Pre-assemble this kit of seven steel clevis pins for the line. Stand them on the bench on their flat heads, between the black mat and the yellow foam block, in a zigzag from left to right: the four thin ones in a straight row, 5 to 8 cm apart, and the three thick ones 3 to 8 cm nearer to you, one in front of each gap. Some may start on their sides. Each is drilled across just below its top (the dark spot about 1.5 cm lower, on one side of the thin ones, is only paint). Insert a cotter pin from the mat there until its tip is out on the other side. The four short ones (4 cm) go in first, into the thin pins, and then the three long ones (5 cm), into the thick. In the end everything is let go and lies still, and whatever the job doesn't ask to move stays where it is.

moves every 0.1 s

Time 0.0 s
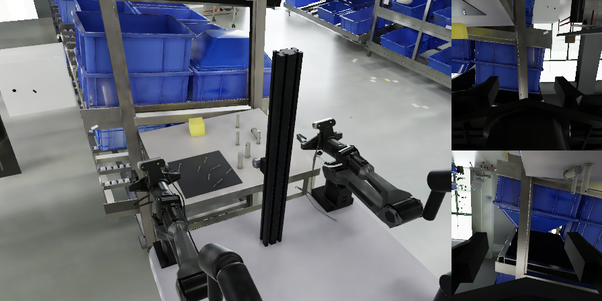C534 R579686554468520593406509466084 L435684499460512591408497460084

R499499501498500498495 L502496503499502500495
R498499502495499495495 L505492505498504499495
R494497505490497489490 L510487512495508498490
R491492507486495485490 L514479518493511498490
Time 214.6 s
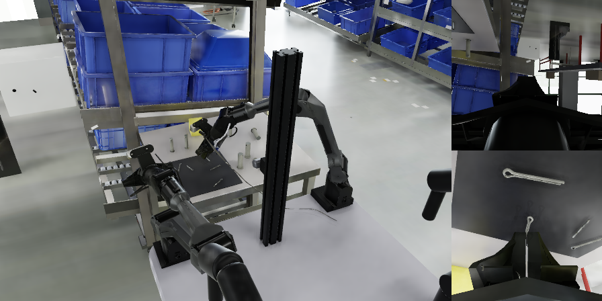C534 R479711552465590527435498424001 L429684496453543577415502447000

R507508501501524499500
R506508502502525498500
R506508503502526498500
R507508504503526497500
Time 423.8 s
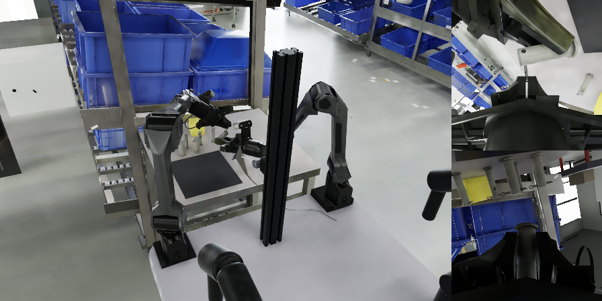C534 R493689547423518562436476427019 L503680559563566540423559525002

L503500499
L502499499
L502500499
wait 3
L501499500
L501499501
hold
hold
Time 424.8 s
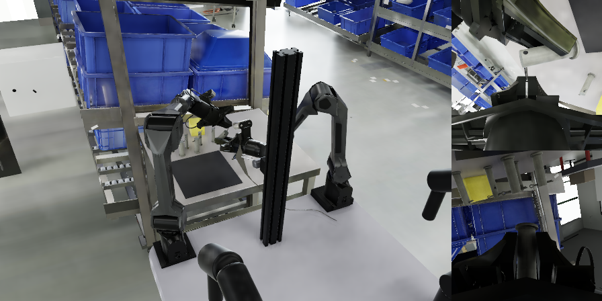C534 R493688548423518562436476427019 L504679559564566540423558526002

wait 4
L499500501
hold
L499500501
L499500501
L498499501
L498499501
L498499501
L498499501
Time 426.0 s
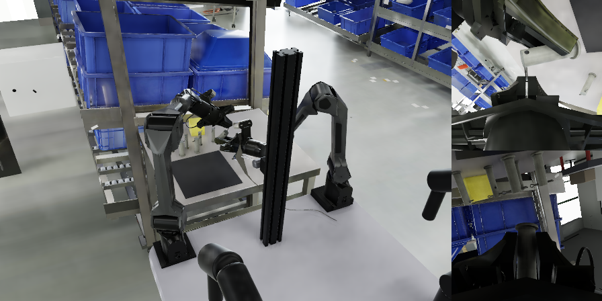C534 R493688548424517562436476427019 L504679559564566540423559526002

L498499501
L498499501
L498499501
hold
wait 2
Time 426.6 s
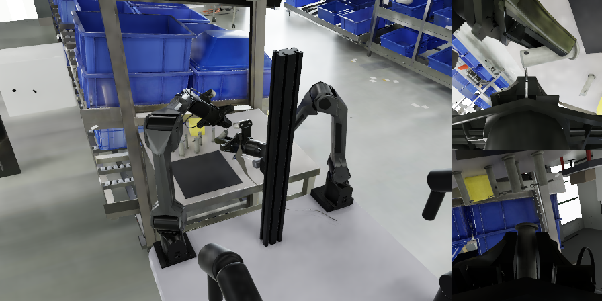C534 R493688548424517562435476428019 L504679559564566539423559526002

hold
R501500501
R502500503500501500490
R501500503
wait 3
L499500499
L499500498
L498500495
L497500493
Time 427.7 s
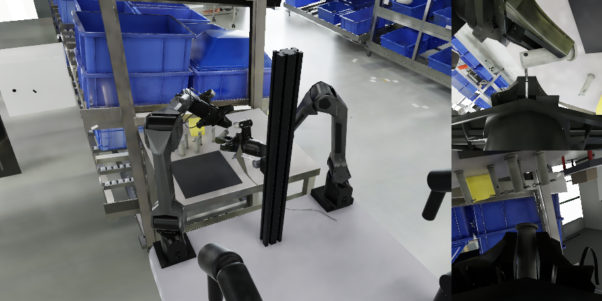C534 R493688549424517563435476428019 L503679558564566539423559525002

L497501490
L497501489
L497501488
L497502489
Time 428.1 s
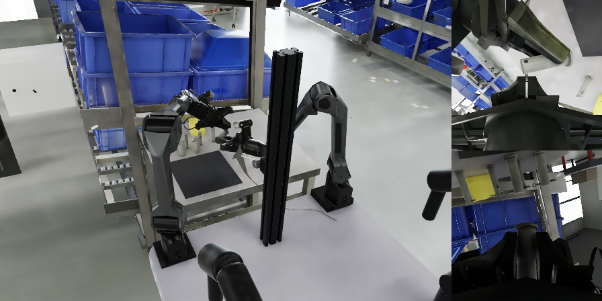C534 R493688549424517563435476428019 L502679555564566539423558526002

L497502491
L498502493
L499502496
L499502497
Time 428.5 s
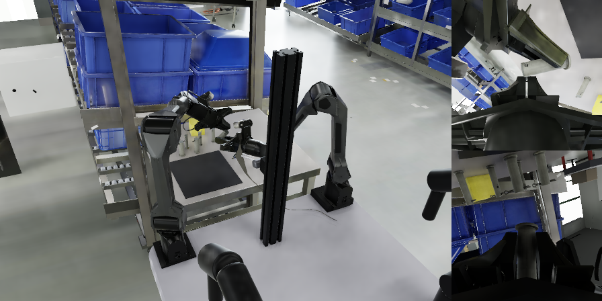C534 R493688549424517563435476428019 L502679553564566540423558526002

L500502498
L500502498
L500502498
L500502499
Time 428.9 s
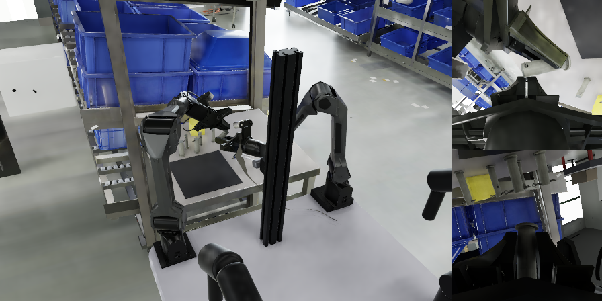C534 R493688549424518563435476428019 L502679553564566540423559526002

hold
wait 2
L499501499
hold
L499501498
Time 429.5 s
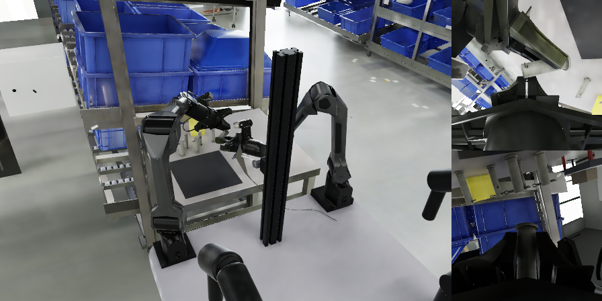C534 R493688549424518563435476428019 L502679553564566540423559526002

L499501498
L499501498
hold
L499500499499500500514
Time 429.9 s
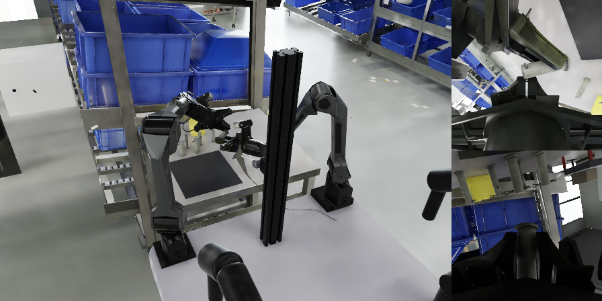C534 R493688549424518563435476428019 L501679553564566540423559526005

L499500500499500500507
L497497501
L496493501
R497499506500500495490 L485489496502501503500
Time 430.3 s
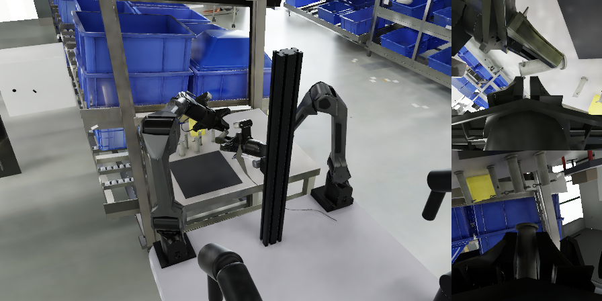C534 R493688549424518563435476428019 L500679553563566540423559525009

R495498512499501491490 L475484491505502507500
R488504521498498482490 L460484479509502513500
R482509527496495476490 L450487469512503518500
R479518533495489470490 L443496458512503523507
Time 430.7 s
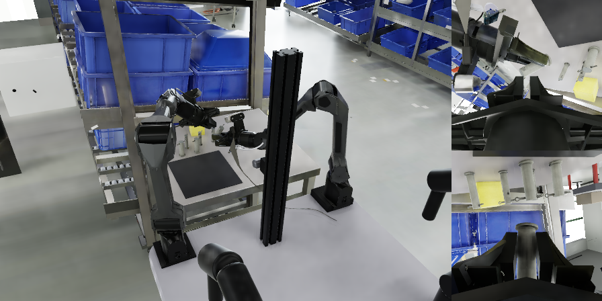C534 R489690558429533562432487428019 L486673546554569548416544531010

R479525534494483468490 L441503452512503526507
R483530533493477468490 L445509450510503527500
R488532530492472470490 L449513450508502527500
R494525521492470476490 L459515459505502523500
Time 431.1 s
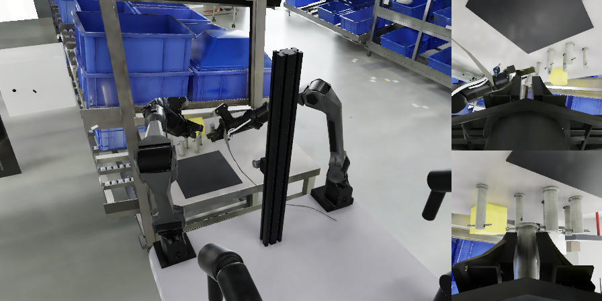C534 R484699573433560544447503415019 L468673529535574557408514537015

R498518513493470482490 L467516468502501519500
R498511501493475490490 L479513482500501513500
R497506493492481495490 L487510492499500508500
R496505487492488499490 L493508499498500504500
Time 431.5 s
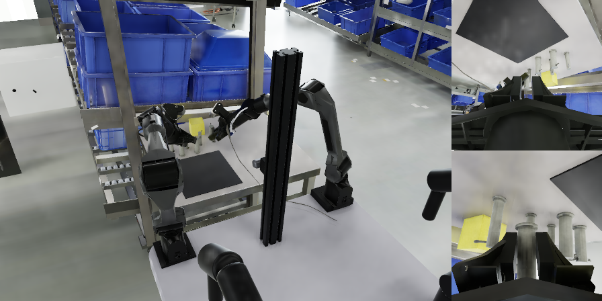C534 R485705579435570528468508406019 L462675521526576560408501539015

R495505484492492501490 L495508502498500502500
R495505482492495502490 L495508504
R495504482492496503490 L496507504
R496505483492496503490 L497506504
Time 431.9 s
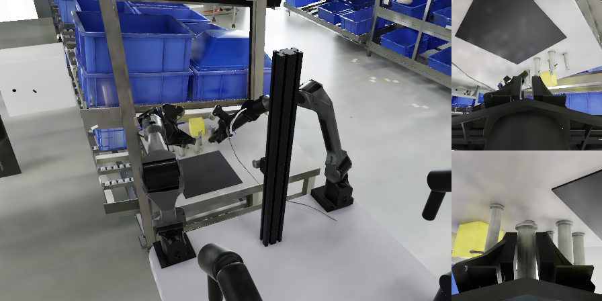C534 R484708579435571526471508405019 L462675521525576560408499539015

R497507483492497502490 L497506504
R498507483492497502490 L497506504
R498505483492497502490 L498505504
R497502482492497503490 L498503503
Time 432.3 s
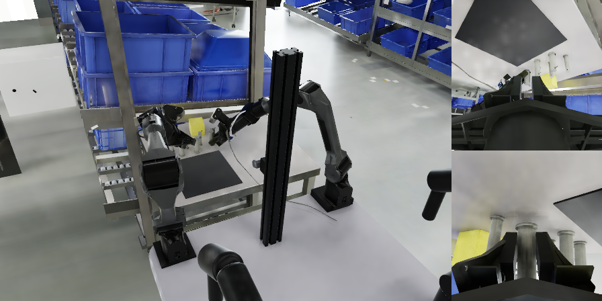C534 R485711580435571527470509405019 L461677521525578558408500539015

R496500482492497503490 L498501502
R496498481492497503490 L499499502
R495496480492496503490 L499499502
R495496479491496503490 L499499502
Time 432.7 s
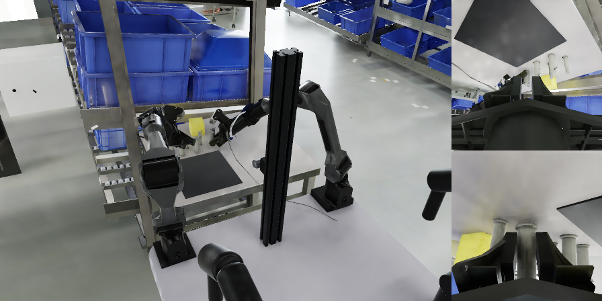C534 R485712580436571528469510405019 L461677521525578558408500539015

R495496479491496503490 L500499501
R495495479491495503490
R495496479492495503490
R495495482493496503490
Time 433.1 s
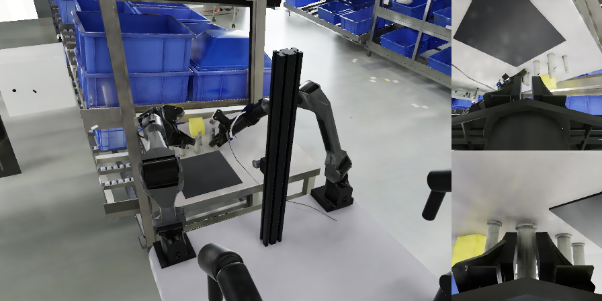C534 R485712578435572525470505405019 L461677522525578558408500539015

R496495487495497502490
R497496491498497501490
R498498495
R499499497
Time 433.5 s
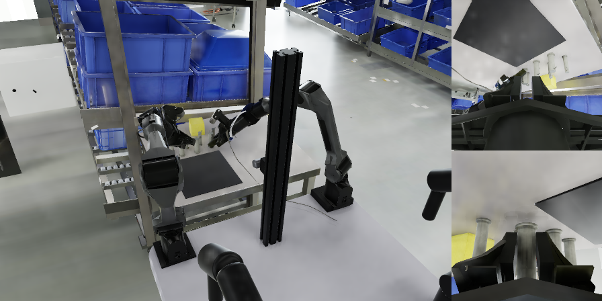C534 R484711576433571521471502404019 L461677522525578558408500539015

hold
hold
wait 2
R500501500 L495497497501496500500
R500502500 L490495495501493501500
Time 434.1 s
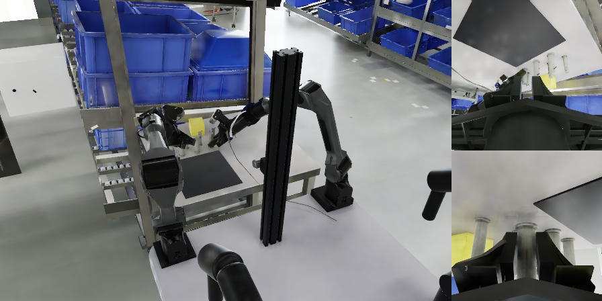C534 R484711575433571521472502404019 L461677521524578558407500538015

R500505500 L479494487504484501500
R500506501 L469494481506476501500
R500508501 L460499474509469501500
R500510501 L455504469511464501500
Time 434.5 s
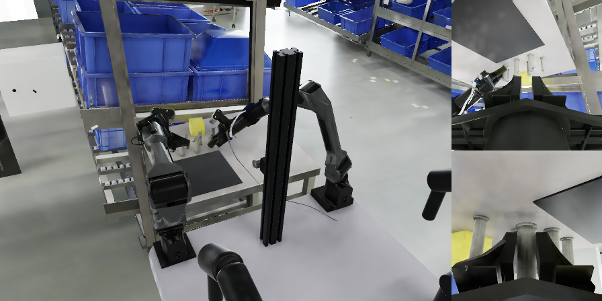C534 R483711575433571521473503404019 L453675516510574567402497517015

R501511500 L454511467514463502500
R501511500 L455515467517463502500
R501510500498501499518 L458516468519465503500
R501509501498501499518 L461516470520467503500
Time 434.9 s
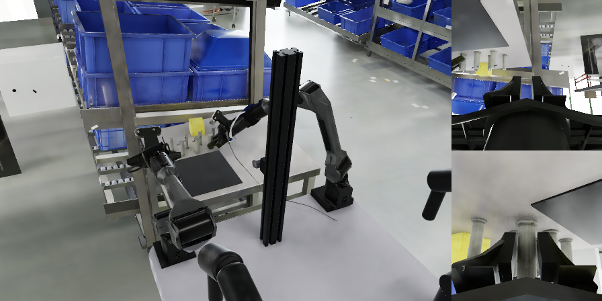C534 R483711575432571521473502404029 L438680503476559577404498471015

R502508501498501499514 L467512476518473504500
R502508502 L473510481515478504500
R506503501 L480504488510486504500
R510498500 L485501493507491504500
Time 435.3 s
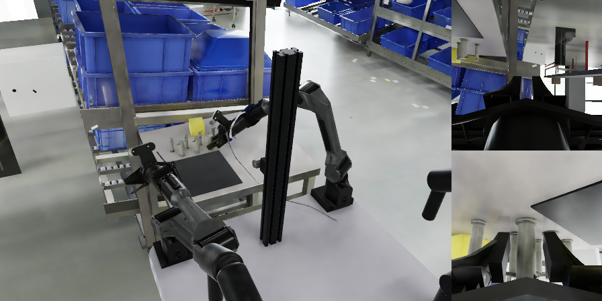C534 R483712575433571521473502404036 L431684497458547578413503451015

R518487498499502500500 L489498497504495504500
R525475495 L491497499502497503500
R534461491499503501500 L493497500501498503500
R540455488497505501500 L493496501501499504500
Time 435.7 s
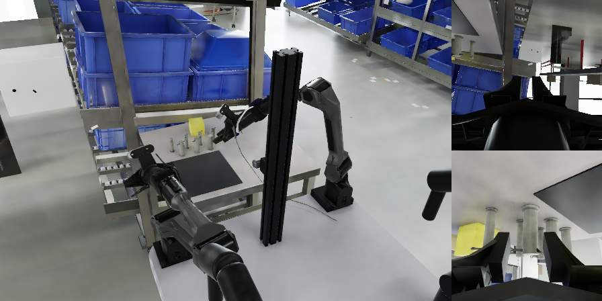C534 R491702574432570523469502405036 L430684496455545577415504448015

R549453487496508500500 L494496501500499504500
R556454488496511498500 L494496501500499504500
R563459490497516497500 L495498501
R568464494499520497500 L496499501
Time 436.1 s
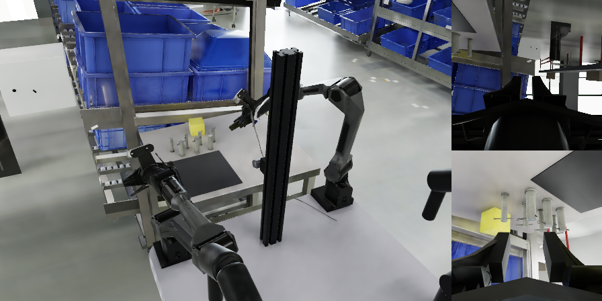C534 R509684568435570528459498409036 L429683496454543578415503448015

R565473499500522497500 L497501501
R559480503501522498500 L499501500
R544488506502518499500 L499502500
R532494508502514499500
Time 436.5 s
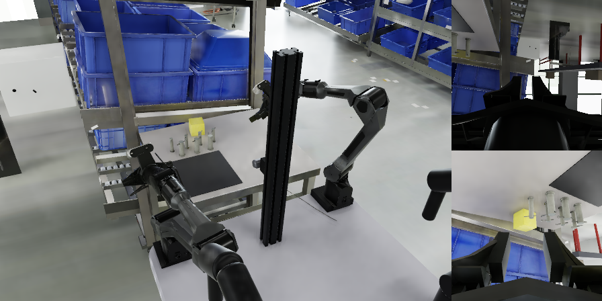C534 R527675565442571540443499418036 L429683496453543577415502447015

R516501510502509499500
R506504511502505499500
R501506511502503500500
R499506510
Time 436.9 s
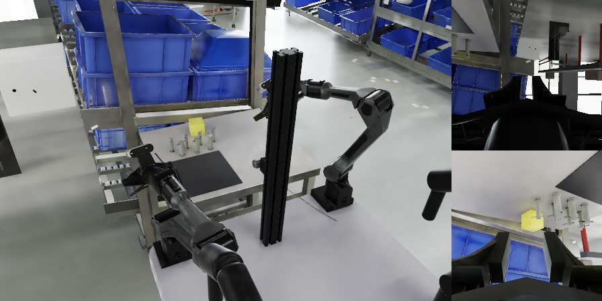C534 R531674565445572543438500421036 L429683496453543577415501447015

R499505511
R498504511
R497504510
R497504508
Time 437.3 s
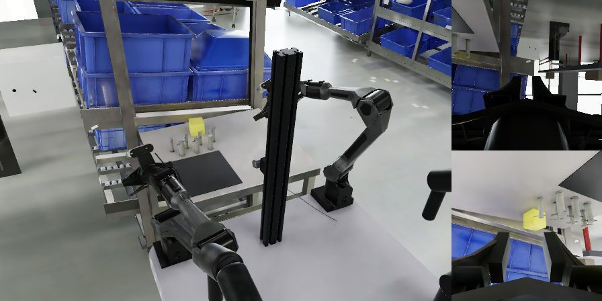C534 R531674566445571545437500422036 L429683496453543577415502447015

R499503505
R500501502
hold
hold
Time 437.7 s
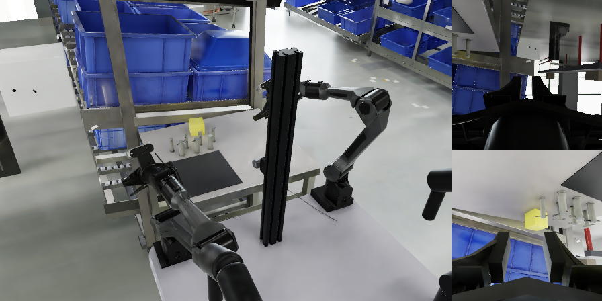C534 R531675567445571545437501423036 L429683496453543577415502447015

hold
hold
hold
hold
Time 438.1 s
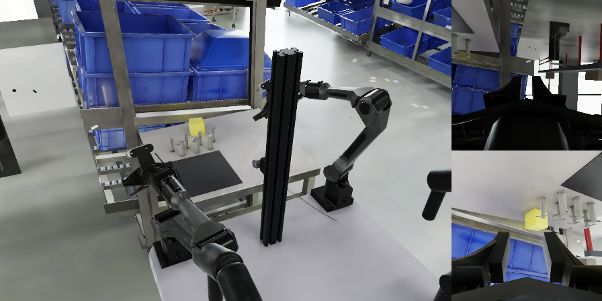C534 R531675567446571545437501423036 L429683496453543577415502447015

hold
hold
hold
hold
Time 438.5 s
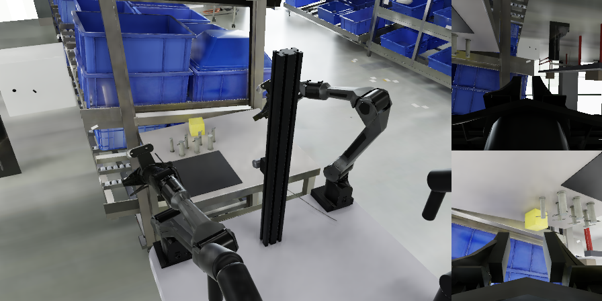C534 R531675567446571545437501423036 L429683496453543577415502447015

hold
hold
hold
hold
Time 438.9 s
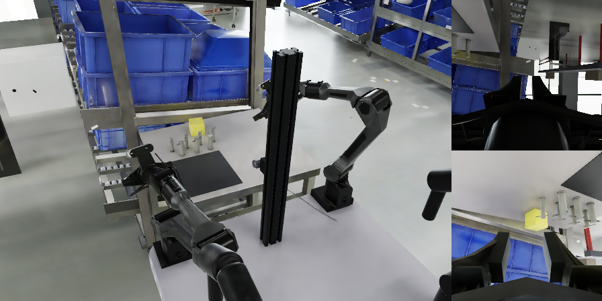C534 R531675567446571545437501423036 L429683496453543577415502447015

done
